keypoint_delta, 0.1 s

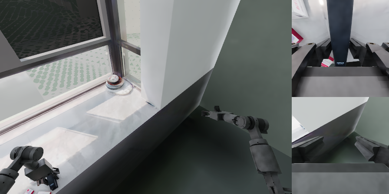R 452 733 648, 0 65 76, 100 -3 2, 74. L -557 952 280, 0 100 -1, 79 0 61, 39. Base. Camera 970, 1 68 74, 100 -1 0

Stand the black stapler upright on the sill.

R500500500500500500500500500 L500500500486500489513500510 B500500500
